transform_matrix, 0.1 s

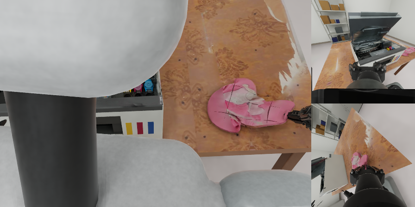R 463 -435 67, 47 55 -69, -27 -65 -71, 10. L 299 325 233, 79 -24 -56, -28 -96 2, 89. Camera -119 -109 1028, 52 5 -85, 9 -100 0
right matrix: 0.844 -0.267 0.465 0.463 -0.513 -0.655 0.555 -0.435 0.156 -0.707 -0.690 0.067; gripper: 0.010
left matrix: 0.541 -0.276 0.795 0.299 -0.141 -0.961 -0.237 0.325 0.829 0.016 -0.558 0.233; gripper: 0.089

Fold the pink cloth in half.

right matrix: 0.848 -0.264 0.459 0.462 -0.506 -0.662 0.553 -0.443 0.158 -0.701 -0.695 0.067; gripper: 0.000
